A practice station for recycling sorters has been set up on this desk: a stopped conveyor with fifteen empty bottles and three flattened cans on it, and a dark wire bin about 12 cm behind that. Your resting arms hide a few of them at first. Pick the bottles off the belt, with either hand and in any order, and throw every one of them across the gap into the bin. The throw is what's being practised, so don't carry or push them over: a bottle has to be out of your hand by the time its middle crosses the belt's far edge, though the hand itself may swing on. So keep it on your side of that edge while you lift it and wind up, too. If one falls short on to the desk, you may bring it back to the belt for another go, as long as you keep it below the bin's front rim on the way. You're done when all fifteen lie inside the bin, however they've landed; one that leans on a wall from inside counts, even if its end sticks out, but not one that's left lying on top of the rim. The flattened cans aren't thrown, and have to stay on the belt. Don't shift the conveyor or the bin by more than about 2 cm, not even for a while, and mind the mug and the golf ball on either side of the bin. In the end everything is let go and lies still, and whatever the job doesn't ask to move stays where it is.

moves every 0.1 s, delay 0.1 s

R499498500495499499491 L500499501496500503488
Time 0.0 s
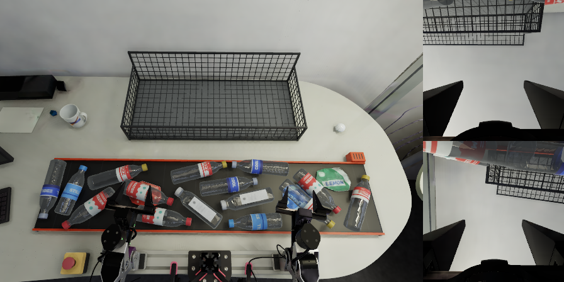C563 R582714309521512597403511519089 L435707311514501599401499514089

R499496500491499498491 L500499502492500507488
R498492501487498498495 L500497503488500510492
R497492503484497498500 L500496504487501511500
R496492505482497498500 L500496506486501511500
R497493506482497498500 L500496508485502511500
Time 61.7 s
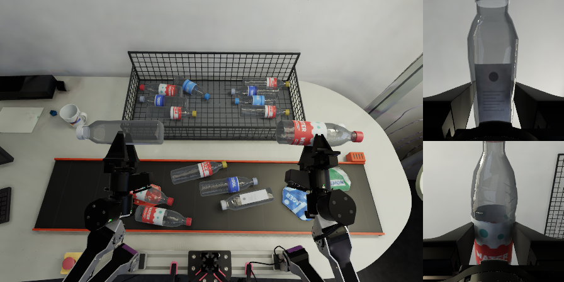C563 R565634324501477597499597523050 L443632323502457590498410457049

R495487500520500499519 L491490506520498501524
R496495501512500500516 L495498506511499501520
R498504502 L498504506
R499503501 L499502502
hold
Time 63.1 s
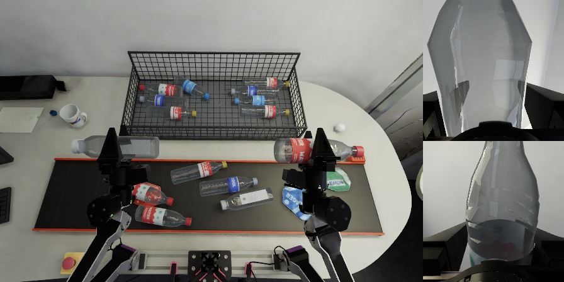C563 R565631324501461592500592539068 L441630325501443582500418443071

R499504501488500500460 L502506501485500500460
R500501499486500500460 L501503498483500499460
R501497497487501501460 L501499495484500499460
R501499498486501501460 L501499496483500499460
R499500499486500501460 L502500497483500499460
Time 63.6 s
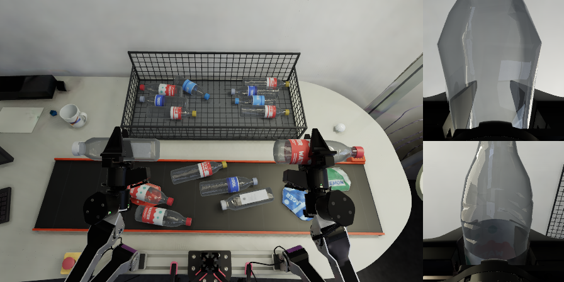C563 R564634324501484599501599516050 L441636326501471596501404471048

R500501500486500501490 L502500498483500499490
R500500500486501501490 L503501499483501500490
R500501501486501501490 L503502500482500500490
R499501501486501501490 L503503501482500500490
R499501501485500500490 L504502501482500500490
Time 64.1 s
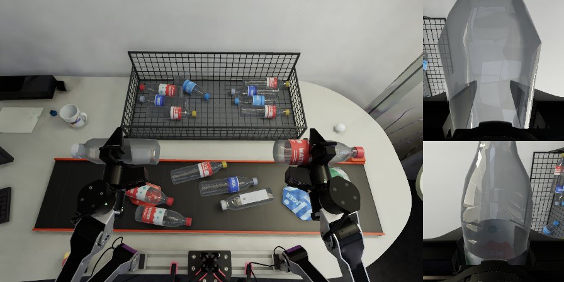C563 R564637324501510599500600490050 L442638325501502600500400502048

R499501501485500500490 L503503502482500500490
R499501502486500501490 L504503502482500500490
R499502502486501501490 L504504502482500501490
R499502502485501500490 L504504503482501501490
R499502502485500500490 L504504503482500500490
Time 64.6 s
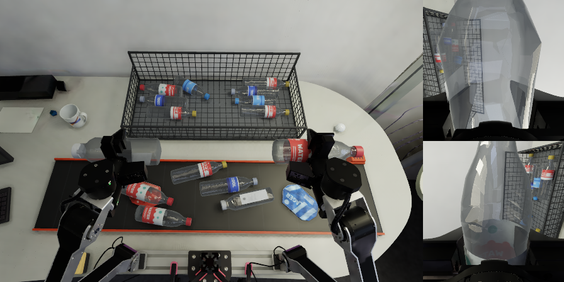C563 R563639323501536593500593464050 L443642324501534594501406534048

R498502503486500501490 L502503504482499500490
R500502503485501501490 L503504504482500500490
R500502503485501501490 L503504504481500500490
R500502504485501501490 L503505504481499501490
R500505518488501500490 L503505519486499501490
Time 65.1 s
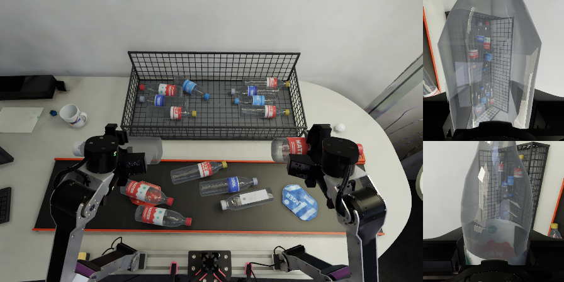C563 R562641323500559581500581441050 L444645324501563578501422563048

R501506532490501500490 L503506533489500500490
R502493548502501500520 L501492549502500500527
R503477558514502500520 L501477559514499500527
R503468560520501500517 L501468561521499500522
R503467558521501500500 L501466558521500500505
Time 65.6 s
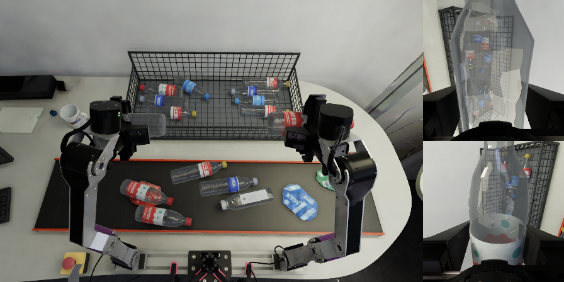C563 R562635343500551586500586449068 L445638344501556583501417556073

R501485535511501500508 L500486534511500500500
R498507512500501500508 L499506512501500501500
R493521497493500500505 L498521495494501502500
R490525491492500500500 L497523489493502501500
R487530489490499499500 L496527487491503502500
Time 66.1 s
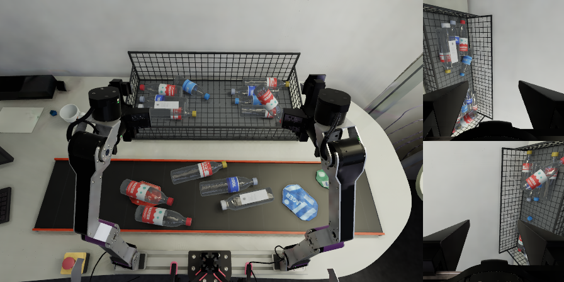C563 R560636351500547588500588453075 L444639351502552586502414552073

R486532488489499499500 L495530487490503502500
R485533488489499499500 L495532487490502502500
R485534488489499499500 L495533486489502502500
R485534488489499499500 L496532486490503502500
R486534488489499499500 L496532486490502502500
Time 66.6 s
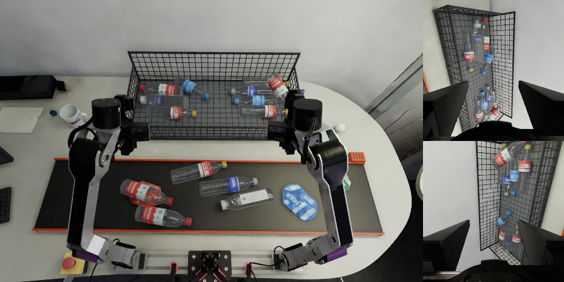C563 R552651346499562579501579438075 L442653345504565576507424565073

R485534488489498498500 L496533485489502503500
R486534488489499498500 L496533486489503502500
R486534488489499499500 L496533486489503502500
R486534488489499499500 L495534486489502502500
R485534488489499499500 L496533485490502502500
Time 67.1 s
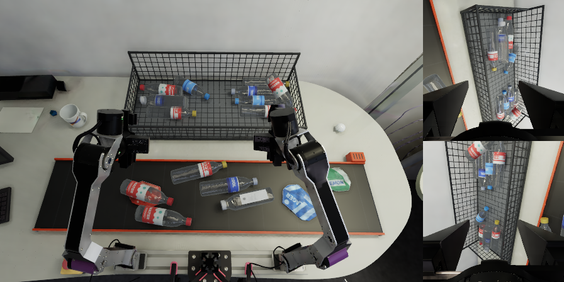C563 R545667341498575567504567425075 L441668339505577564512436576073

R485534488489498498500 L495533485490503502500
R485535489489498498500 L495533485489503502500
R485535489488499499500 L495533486489502502500
R484536488488499499500 L496533486489502502500
R484536489488498499500 L496533485489503502500
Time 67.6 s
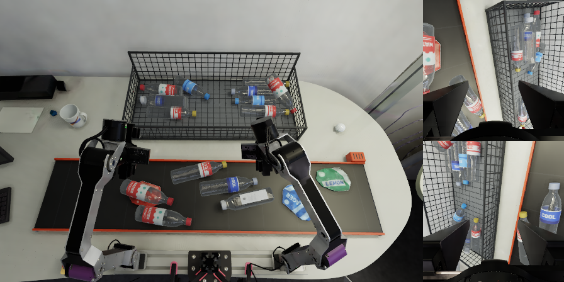C563 R538682336497585553506553416075 L439683333505586550517450585073

R483536488488498499500 L496533485489503502500
R484536489488499499500 L496533485489503502500
R484536489488498499500 L496533485489503502500
R484537489488498498500 L495533485489502502500
R485536488488499498500 L495533485490502502500
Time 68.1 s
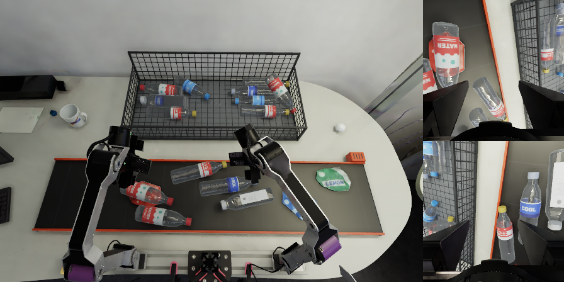C563 R530697331497593537510537407075 L437698326504594534522466591073

R484536488488499499500 L496533485490503502500
R484536489489499499500 L496533485490503502500
R484536490489498499500 L496532486489503502500
R485536489488498499500 L496533486489503502500
R486535489489499499500 L496533486489502502500
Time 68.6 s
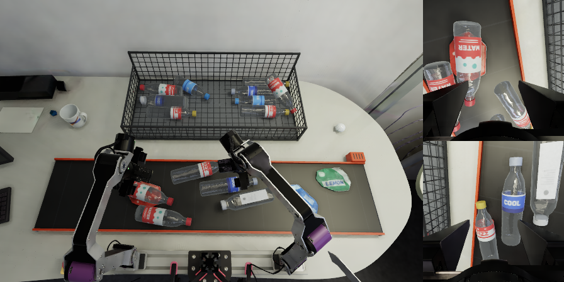C563 R523713326497598519513520403075 L435712319503598519527481594073

R491523493493500499500 L498523490492501501500
R492520494493500499500 L498519492494502501500
R491519494494500499500 L498518493494502501500
R491519494494499499500 L498519492494501501500
R493516495495499499500 L498516494495501501500
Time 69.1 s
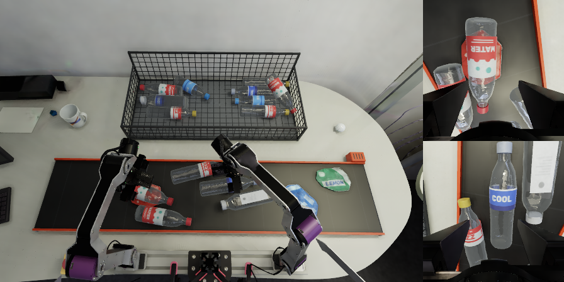C563 R518723323498600509514509401075 L434721315502600508529492595073

R495513496495500499500 L498513495496502501500
R496511496496500500500 L498511496496501501500
R496510497497500500500 L498511497496501501500
R497509497497500500500 L498510497496501501500
R496509497497500500500 L499510497497501501500
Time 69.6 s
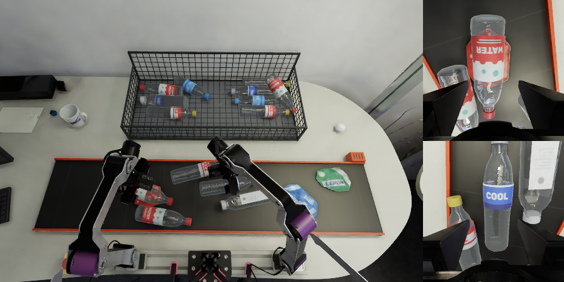C563 R516727322498600503515504401075 L433726313501600503531497595073

R497509497 L499510496497501501500
R497507498498500499500 L499508497
R498505498 L499505498
R499503499 L500503500
L500502500
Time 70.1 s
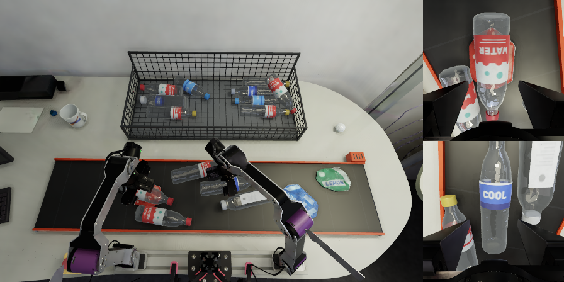C563 R515730321499600501516501401075 L433728312501600501531499595073

L499502500
L499502500
L500502500
hold
hold
hold
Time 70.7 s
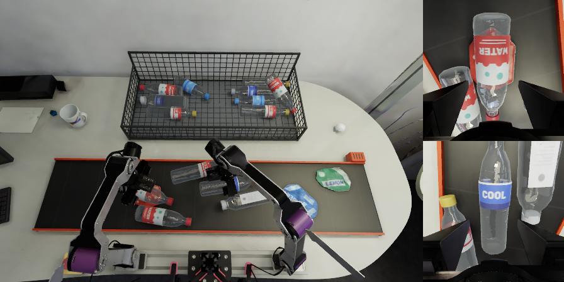C563 R515730321499600501515501401075 L433728312500600500532499595073

hold
R500510500 L500513500
R500519500 L500526500
R500526499 L500535497
R501528498 L500536496
R501528499 L500529497
R501528499 L500523497
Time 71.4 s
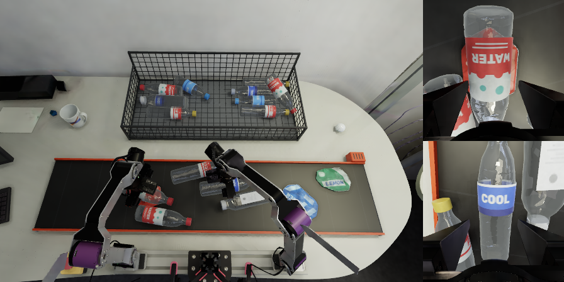C563 R515740321499600501515502401075 L433742313500600501532499595073

R501525499 L500514498499500500460
R502522498 L500509498499500500460
R502515499499500500460 L500503500499500500460
R501510499499500500460 L500501500500500500460
R501504500500500500460 L500489500500500500460
